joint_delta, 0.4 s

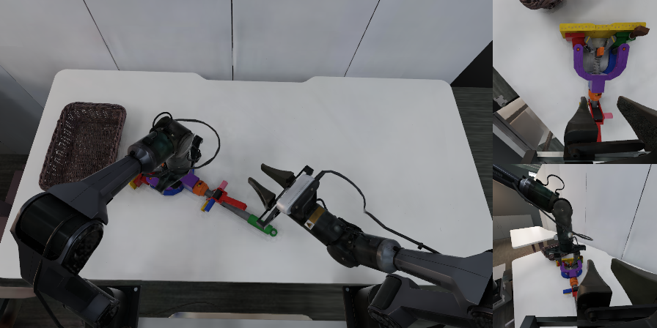R joints 50 78 -20 4 -49 -6, 247 -33 271, 67 74 -9, 74 -67 0, 35. L joints -30 103 -70 8 60 -92, 307 159 141, 6 9 -99, 85 -53 0, 57. Camera -9 15 903, 41 -3 -91, -1 -100 3

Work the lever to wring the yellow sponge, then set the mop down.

R500500500500500500501 L499475492497531506501
